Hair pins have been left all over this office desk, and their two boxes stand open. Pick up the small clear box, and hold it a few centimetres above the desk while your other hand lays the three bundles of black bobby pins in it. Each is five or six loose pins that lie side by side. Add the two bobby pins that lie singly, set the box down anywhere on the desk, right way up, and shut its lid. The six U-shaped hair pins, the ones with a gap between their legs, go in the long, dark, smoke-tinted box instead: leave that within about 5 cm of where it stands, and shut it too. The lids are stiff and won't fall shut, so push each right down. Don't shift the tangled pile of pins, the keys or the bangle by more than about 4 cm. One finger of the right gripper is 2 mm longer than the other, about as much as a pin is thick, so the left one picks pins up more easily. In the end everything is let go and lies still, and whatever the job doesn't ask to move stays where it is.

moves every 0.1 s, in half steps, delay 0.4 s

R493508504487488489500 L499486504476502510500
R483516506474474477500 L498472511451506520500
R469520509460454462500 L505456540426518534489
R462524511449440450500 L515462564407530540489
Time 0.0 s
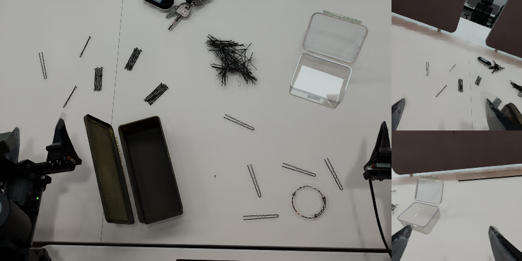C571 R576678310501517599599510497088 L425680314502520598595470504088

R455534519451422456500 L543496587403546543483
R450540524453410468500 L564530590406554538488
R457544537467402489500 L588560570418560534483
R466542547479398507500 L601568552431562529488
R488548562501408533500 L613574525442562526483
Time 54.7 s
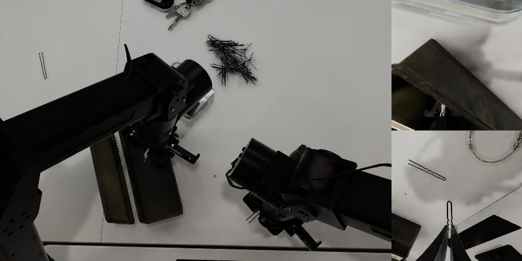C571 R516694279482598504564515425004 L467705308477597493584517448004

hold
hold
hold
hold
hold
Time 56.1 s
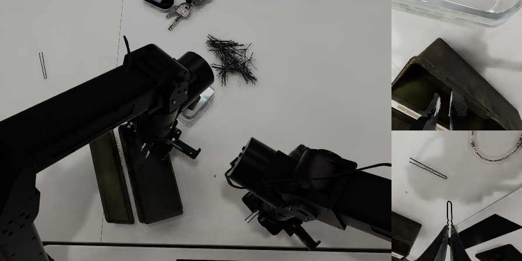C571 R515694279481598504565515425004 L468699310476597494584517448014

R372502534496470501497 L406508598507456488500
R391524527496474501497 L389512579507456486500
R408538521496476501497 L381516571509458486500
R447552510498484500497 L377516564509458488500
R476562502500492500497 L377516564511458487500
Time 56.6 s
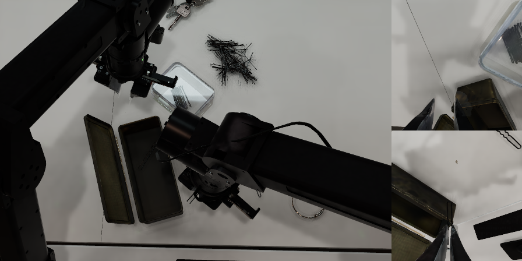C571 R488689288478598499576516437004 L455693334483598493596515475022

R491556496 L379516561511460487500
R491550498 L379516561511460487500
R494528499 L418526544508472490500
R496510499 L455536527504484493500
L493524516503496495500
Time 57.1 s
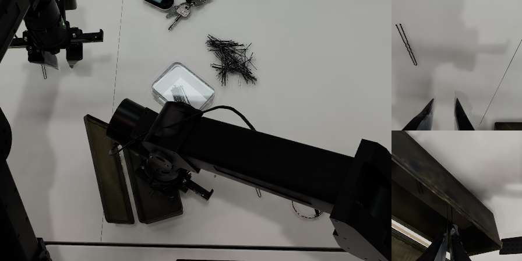C571 R473701292478597494583515447004 L424697350493600494599507513023

L503508512503498495500
L506496507
L505496505
L505498503
L505498503
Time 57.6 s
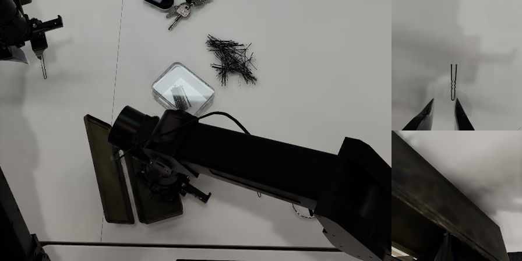C571 R472706292478597494583516447004 L408704357498600497595503530023

L505498503
hold
hold
hold
hold
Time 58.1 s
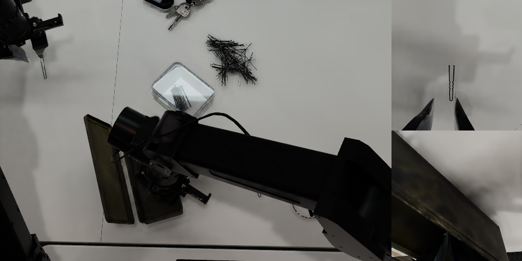C571 R472706291478597494583516447004 L409703358499600497595501530023

R500498500500500500514 L501516498502502500500
R500496500500500500511 L505534495502506500500
R502466501500500500507 L507536494502506500500
R504438501 L504526501502506501500
R534426504500518498500 L503516503
R563434508501536496500 L500512502
R606466516502564489506 L498516499
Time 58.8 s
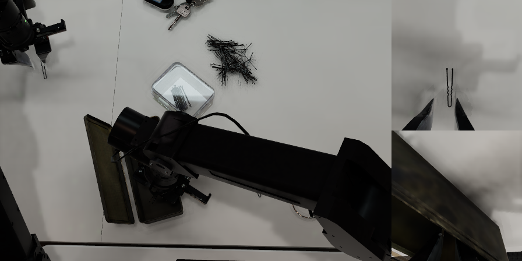C571 R472705291478597494584515447014 L409708356500600497596501529023

R633492522505582486506 L498518499
R641504524506594488508 L498514499500502500477
R638506527508598490505 L500512500500502502477
R636516528508596490500 L493512497499502504490
R638524527507592488500 L486512495497500507500
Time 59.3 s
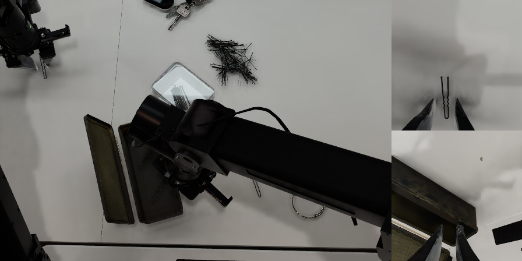C571 R486693292481598500568514428017 L410711357500600498596500528023

R635530524507590488500 L486496495497500507500
R632532520508590490500 L486480495497500507500
R592536515506564492500 L488446494
R554538512505540495500 L495418495
R522524507502518500500 L497438495
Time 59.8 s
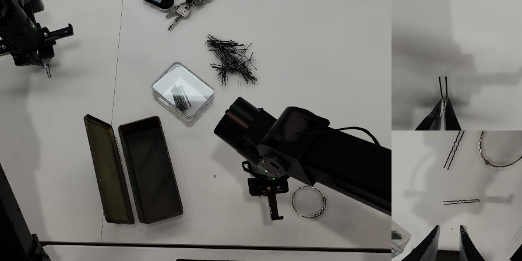C571 R520696297497599514503514401023 L412711358502600500596498527004

R510510506502508500500 L498472492
R503502503 L498496492
R504502501 L499500494
R504502501 L497500495
R504502501 L497500497
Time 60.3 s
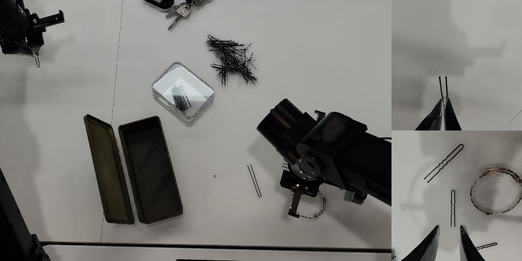C571 R536703299506598517467518407023 L411700358500600499596500527004

R504500501
hold
hold
hold
hold
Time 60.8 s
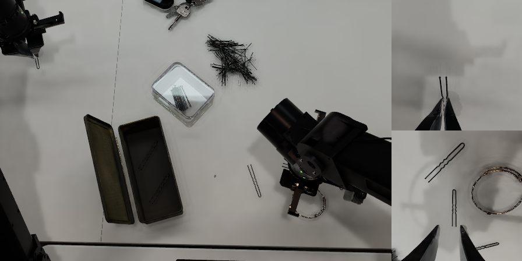C571 R536703300506598518467519408023 L411700357500600498596500527004

hold
R500518502 L524494488499508502497
R499534502 L546490479497516503497
R499538502 L587482467495528505497
R497530505500502500500 L613480455494536508497
R497522505 L625478448494540510497
R499516502 L625476446492542510497
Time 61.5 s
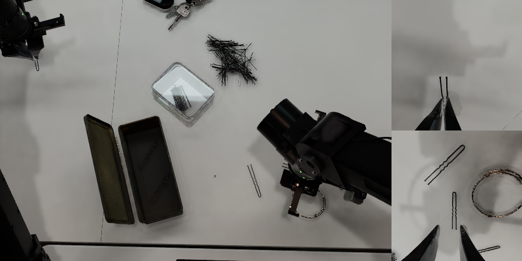C571 R536705300507598517467519408023 L412700355499600497597502524004

R498514500 L620478443493540512497
R498512500 L619480437491540512497
R498510500500500502477 L606484420491540512497
R498510500500500502477 L593488404493540512497
R500508500502500500489 L566494386493536512497
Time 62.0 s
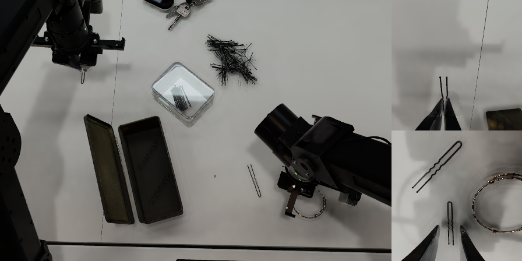C571 R536711300508598517466518408023 L440694345491599494599509492004

R499508496 L549502376494534510497
R500492498 L530516392494526508497
R500476498 L524528416497520507497
R501442496 L511550458501508504497
R500416498 L503564487
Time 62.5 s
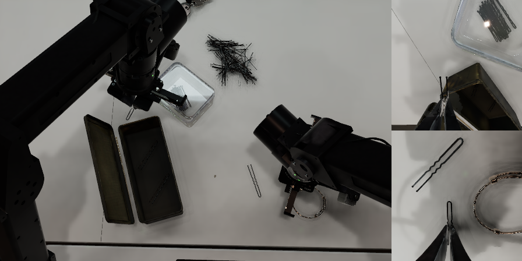C571 R536711301508598518466519408004 L463691322480598493589516458004

R501444496 L501562504
R504482493 L501556506
R504500493 L501534504
R499500496 L501516504
L500506502
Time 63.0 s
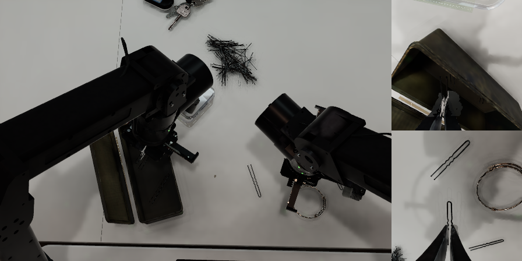C571 R535701301508598518465520408004 L466700307475597493583518446004

L498506500
L498506500
L498504500
hold
hold
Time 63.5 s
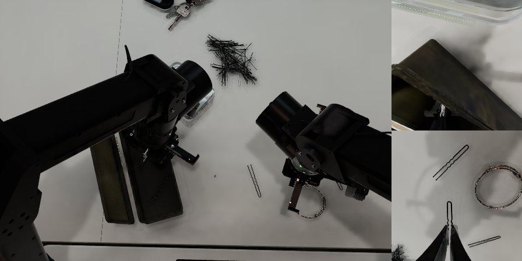C571 R536699301508598517466519408004 L466705308476597494583518447004

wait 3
L500500500500500500514
L500498500500500500511
L502472501500500500507
L504444501
R476488495499482502497 L498428519501490498500
R451474493497466505497 L492428537503480495500
R413458489496440509497 L484458565504464491506
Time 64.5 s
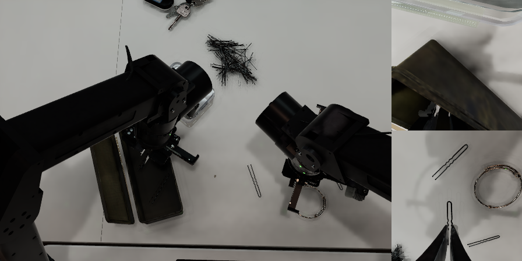C571 R536699300508598517466519408004 L466705308475597494583518448014

R392454486494420510497 L480484583506452488506
R377462482494414510497 L480500589507448486507
R374472480496416507497 L484500590509450486500
R370488479496416509497 L493498567507464488500
R370498479494412510497 L500500543504476491500
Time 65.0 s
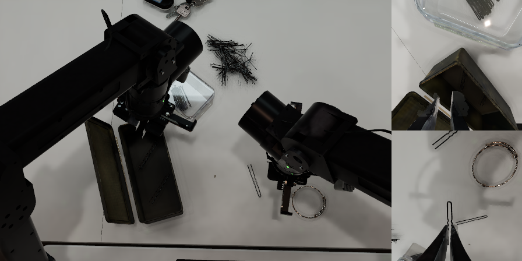C571 R524694299499599517489516402004 L465693319480598494591516463017

R370508481494414510497 L504496518501490494500
R370514481496416511497 L505496505
R391526482498428509497 L504496499
R414536485498440509497 L503498497
R451550493499464504497 L503498497
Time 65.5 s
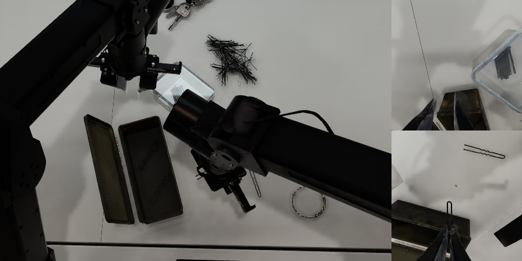C571 R493689295483598505552513416004 L461693335489599495599511493022

R475558498501484504497 L504498499
R486552501 L504498499
R490554500
R488524503
R491506504
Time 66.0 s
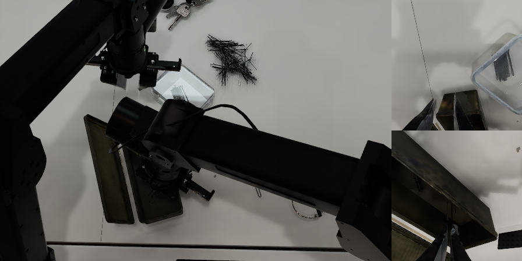C571 R473698291479598494583514446004 L461693335490599495599510494022

R495500503
R495500503
R495500503
R495500503
R497500503
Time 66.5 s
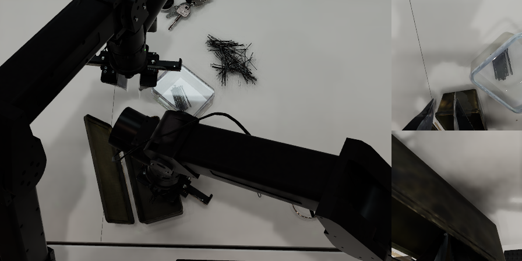C571 R473706291479598494583515446004 L461693335490599494599510494022

hold
hold
hold
hold
R500500500500500500514
R500498500500500500511
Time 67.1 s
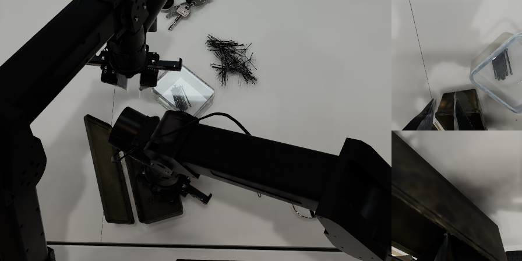C571 R472706291478597494583516447004 L462693335490599494599509494022

R500470500500500500507
R502442500
R524426498500494500500
R549422497502490500500
R591454495504478499508
R624488496506466499508
R637508497508458498507
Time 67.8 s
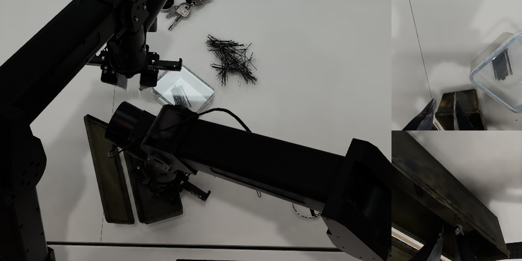C571 R472700292478597494584516448014 L462693335490599494599509494022

R630508504511456502500
R631510506511454504500
R631514506511452504500
R631514506511450502500 L525500482502494500500
R629514507511450502500 L551500463501488498500
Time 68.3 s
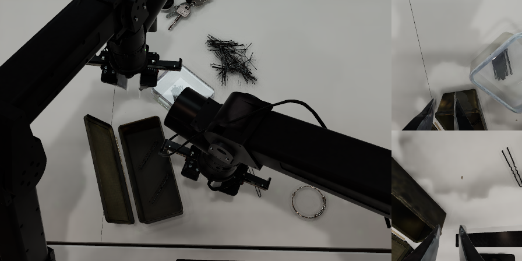C571 R497693291480598492593516466023 L462693335490599494599509494022

R630516504509450502500 L588498438503480495500
R634518502508450500500 L610494427506474492500
R631518500508448500500 L623498418508470492500
R627518499508448500500 L622502416508468492500
R588526498504460501500 L616512417506470492500
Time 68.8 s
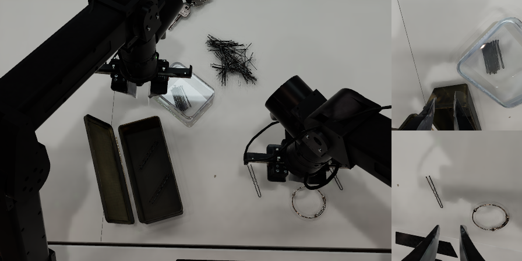C571 R530697293481598493598519500023 L468693330490599494599510497022

R551534496502472501500 L616520417505474495500
R520522497502484501500 L613530420503476495500
R504508499502494501500 L611534421503478495500
L579538444503482497500
L550544468501488498500
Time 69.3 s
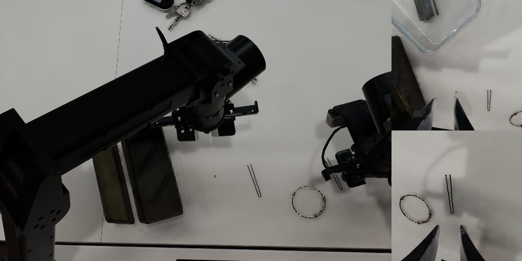C571 R557702294483598492593518531023 L496694310496600498599504515022

R499502496 L519528493501492498500
R501502496 L507512503501494498500
R499500496 L501502504
hold
hold
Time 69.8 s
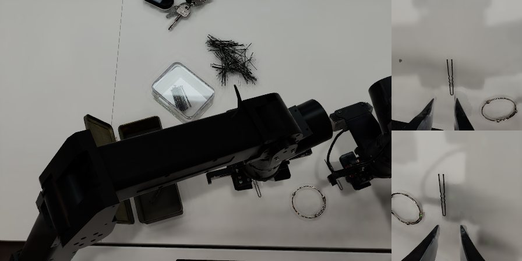C571 R558704294483598493592518535023 L516703295498600499597502525022

hold
hold
L500518502
L500534500
L500538500
L500534502502498501500
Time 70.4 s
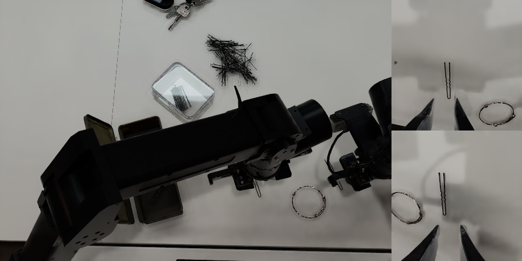C571 R558704293483598493592519535023 L516703295498600499596502527022

L502524501
L500518502
L500516502
L500518502
L498512500500500500477
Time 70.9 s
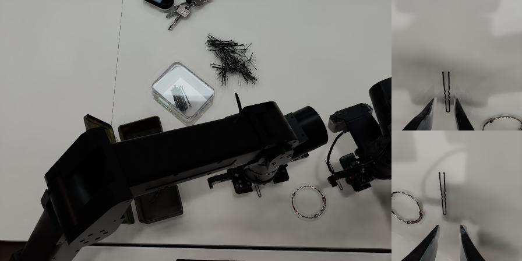C571 R558704293483598493592519535023 L516710295498600499596502528022

L500510502500500500477
L492510500499500504490
L487510497499500506500
L487510497499502506500
L487510497499500506500
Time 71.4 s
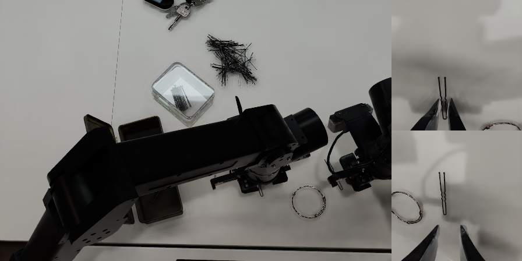C571 R558704293483598493592519535023 L518712296501600500596499528007

L487510497499500506497
L487510499499500506497
L487494499499500506497
L487478497499500506497
L489444498
L500412502
L502432501
L500468498
L498494499
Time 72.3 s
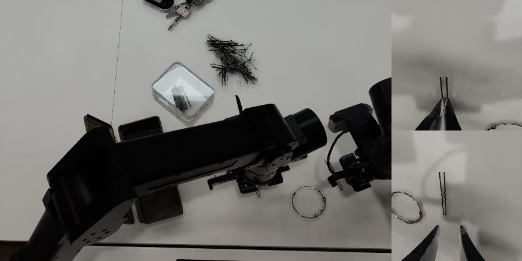C571 R558704293483598493592519535023 L515710295497600499596503528004

L502496500
L502496501
L502496501
L502496501
hold
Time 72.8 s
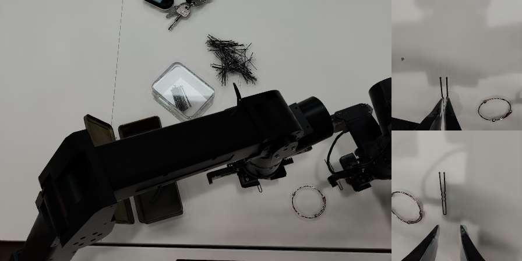C571 R558704293483598493592519535023 L516701295498600499596502528004

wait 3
R489508507 L482474504497514503497
R478514513500498500500 L465450508495526505497
R474522519 L426428517490544511497
R472524523 L397418524489558513497
R480524519 L371442530487564515497
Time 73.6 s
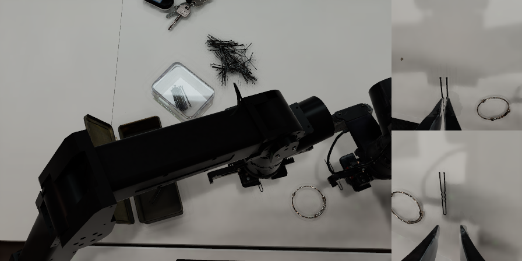C571 R558704293483598492592519535023 L516700295498600500596502527004

R487524513 L362468532487566515497
R496520507 L358504533486566518497
R499518504 L360522535487566515497
R499512504 L390546530488558511497
R499512504 L422564526492550508497
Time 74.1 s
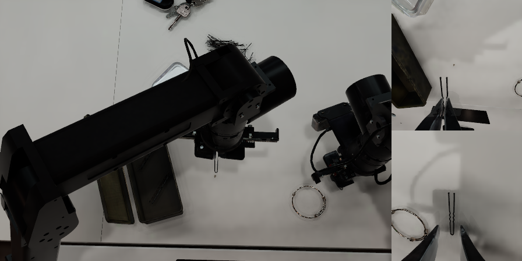C571 R553709296483598492591519537023 L495685301489599495599511492004

R499512506500500500477 L460574515497532503497
R499512506500500500477 L481572508500516498497
R494510501500500502489 L497562505501506496497
R499510502 L499556506
R499494502 L501534504
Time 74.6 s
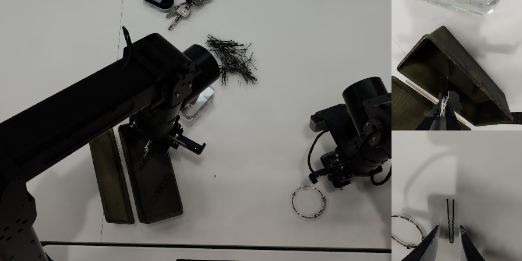C571 R553711296483598492591518536017 L468694307475596492585518451004

R499478502 L500514502
R500444500 L500504502
R500416502
R502444500
R505480495
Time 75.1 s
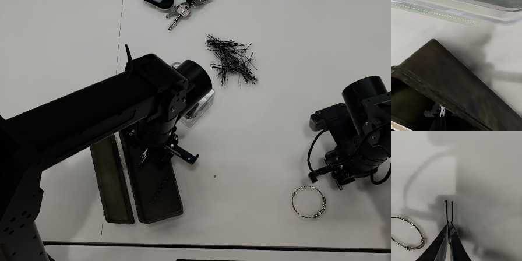C571 R552711296483598492591519536004 L466705308475597494583518448004

R503500495
hold
hold
hold
L501500498500500500514
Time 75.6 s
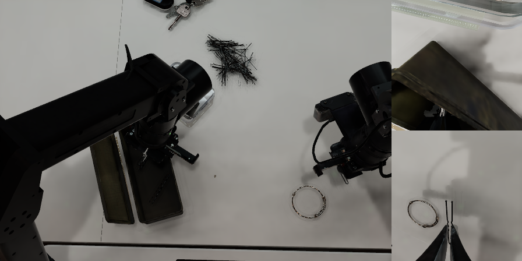C571 R552700297483598492591519536004 L466706308476597494583518447004

L501498498500500500511
R475494500498508500497 L502468500500500500507
R448490498496516499497 L504436501
R410482494494530499497 L502402501504490489500
R387478490492542500497 L496386501505482478500
R373476491492550500497 L485372506510464456491
R367478492492554500497 L476362512515450441491
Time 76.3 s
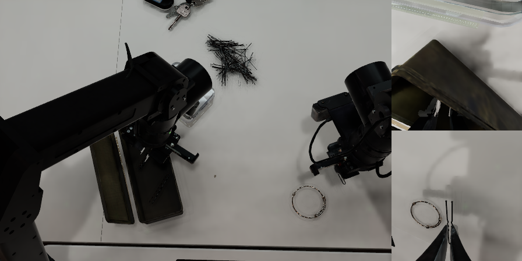C571 R549699297483598492592519534004 L467703309476597494583518447014

R365482493492554500497 L447402500519444430491
R369486494491554498497 L423450485518444428500
R369490494491554498497 L413488479517450432500
R369494494491552498497 L416500483522456437500
R369496494492552500497 L442502489518472453500
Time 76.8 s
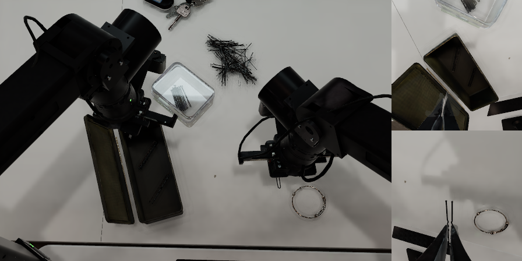C571 R521694294481598491598520505004 L462675311507600501595494470001

R369498494491552498497 L464498496515484468500
R388508493493546497497 L490494502510496481500
R408518493493540497497 L501494504508502492500
R448540498497526497497 L507494504505504495500
R478554501500512498497 L505494505
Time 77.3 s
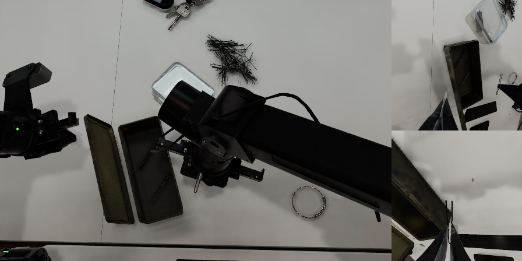C571 R488693292478597491592518466004 L442674305545586523588453506000

R493554506 L505494505
R493546506 L505494503
R495524505 L503494503
R497508505 L501496504
R497500505
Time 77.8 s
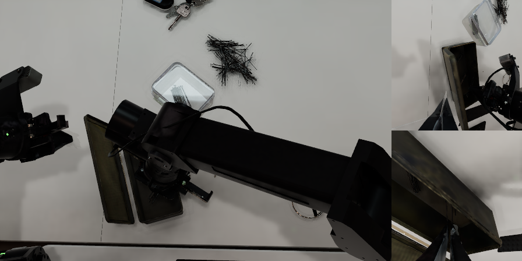C571 R472701290479597491584514447004 L441674305549583525585448505000

R499500504
R499500504
hold
hold
hold
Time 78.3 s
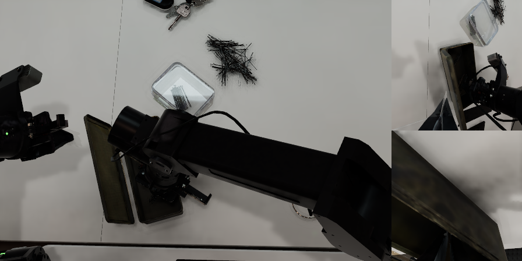C571 R472706291478597492584514447004 L441673305550582526585447504000

hold
R500498500502500500514
R502498500500500500511
R502472500499504502508
R502444500497508505500
R504428493492520508500
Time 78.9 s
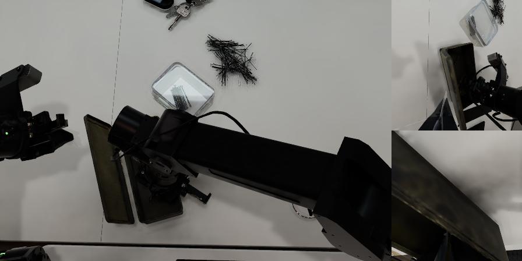C571 R472706291478597493584515447006 L441673306550582526585447504000

R509428486485528514500
R519458467474548520508
R526482455465564527508
R521494450463572533509
R514492454464574537505
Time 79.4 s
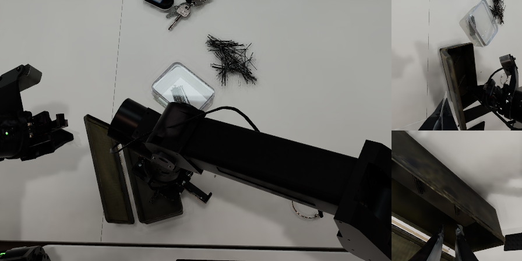C571 R472697291474596493579517440014 L441673306550582526585447504000

R496498466474556529500
R482506475480538521500
R474518487491518512500
R472524494496508507500
R470526497
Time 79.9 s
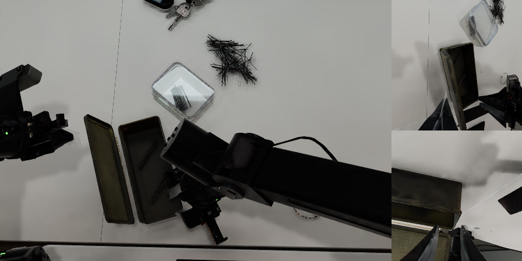C571 R480695280452587490537510408026 L441673306550582526585447504000

R476528495
R485514499500500502474
R492504500500500502474
R496500501500500502487
hold
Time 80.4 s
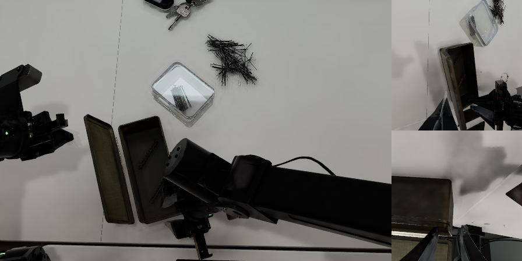C571 R475701278445583491525506403026 L441673306550582526585447504000

hold
hold
R498500500496500501499 L510520498
R498500500494500499499 L518540498
R498500499489498498499 L531538503
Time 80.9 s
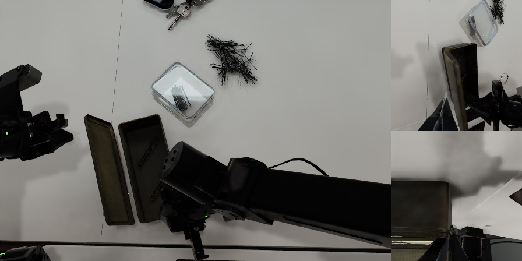C571 R474702278445583491524506403002 L441673306550582526585447504000

R501500498489498496499 L539524509
R503500495491498498499 L547510516
R503500495 L549504517501494504500
R503500495 L551506517500494502500
R503500495 L549508517499494502500
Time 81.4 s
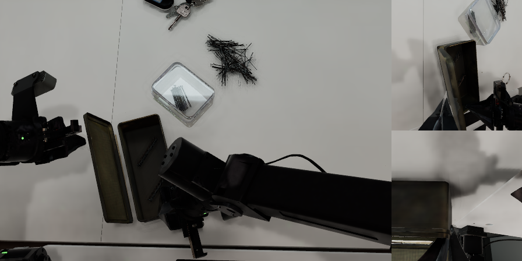C571 R474702278445583489524503403002 L446678305552582525584446503000

R503500495 L543514517499494502500
R501500496 L539516518500494502500
L522510513502494501500
L506506507
L497504503
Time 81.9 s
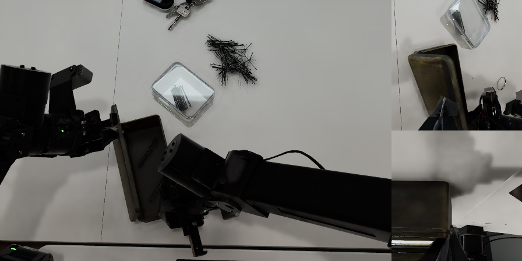C571 R474702278445583487524501403002 L459680308551582525585447502000

L495504503
L495504503
L496504501
L498504500
hold
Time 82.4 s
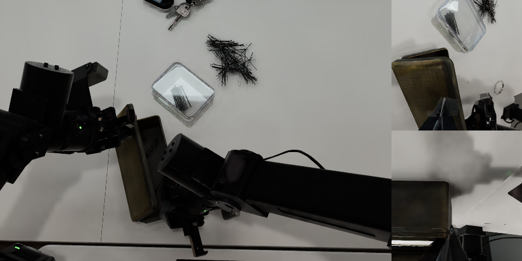C571 R474702278445583486525500403002 L463681310551582526585447503000

hold
hold
hold
R500500498500500500521
R500500498500500500521
